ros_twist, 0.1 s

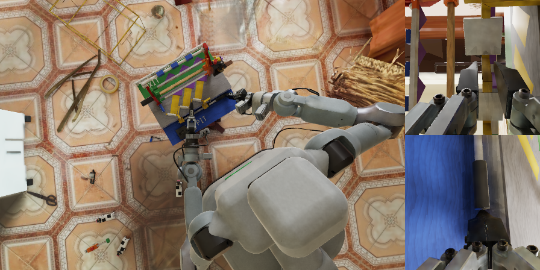R 371 -137 309, 63 48 -61, 71 -4 70, 0. L 409 22 367, 83 -56 1, 1 0 -100, 16. Camera 223 91 1533, 4 -3 -100, -56 -83 0

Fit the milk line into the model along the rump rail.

right_twist: {linear: {x: 0.000, y: 0.000, z: -0.005}, angular: {x: 0.00, y: 0.00, z: 0.00}}
right_gripper: {position: 0.000}
left_twist: {linear: {x: 0.000, y: 0.000, z: 0.000}, angular: {x: 0.00, y: 0.00, z: 0.00}}
left_gripper: {position: 0.016}
